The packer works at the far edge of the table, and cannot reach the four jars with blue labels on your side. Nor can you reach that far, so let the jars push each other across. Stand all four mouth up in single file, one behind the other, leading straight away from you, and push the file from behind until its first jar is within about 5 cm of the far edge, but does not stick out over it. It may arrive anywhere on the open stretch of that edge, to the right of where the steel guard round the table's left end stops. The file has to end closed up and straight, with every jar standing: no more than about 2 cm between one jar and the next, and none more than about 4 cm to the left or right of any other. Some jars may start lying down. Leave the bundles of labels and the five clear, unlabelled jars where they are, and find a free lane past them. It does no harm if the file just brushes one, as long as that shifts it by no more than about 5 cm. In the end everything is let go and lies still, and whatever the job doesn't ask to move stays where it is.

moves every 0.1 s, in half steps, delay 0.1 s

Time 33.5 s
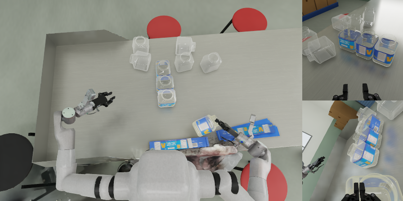C571 R592776314424510564541584536002e617746201 L443763348573537557561500421027e397750233

R492500501504492495499
hold
hold
hold
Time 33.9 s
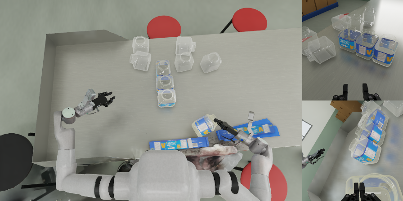C571 R591775315420511560542582540002e621744204 L443763348573537557561500421027e397750233

hold
R491498498501494496499
R481498498500490490499
R454496498506478479499
R431498495507468470499
R411496495514460465499
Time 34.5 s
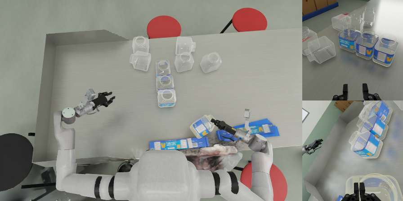C571 R585776314416519551546576547002e624742207 L443763348573537557561500421027e397750233

R399496494518454463499
R396496494524452465499
R397494497530452467499
R400494497532454471499
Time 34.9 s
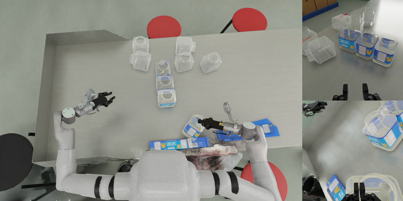C571 R565777312411537526544556570002e630738218 L443763348573537557561500421027e397750233

R401490498535454477499e518490579
R404490500537456481499
R408490503539458485499
R407488507542456491499
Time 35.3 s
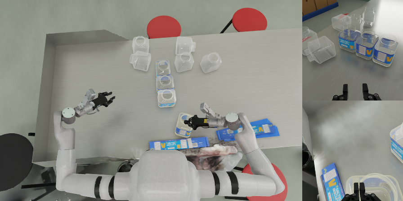C571 R547778311413548510528533590002e633737231 L443763348573537557561500421027e397750233

R404490508542454497499
R416496519538462503499
R426504524531470509499
R453518535513488510498
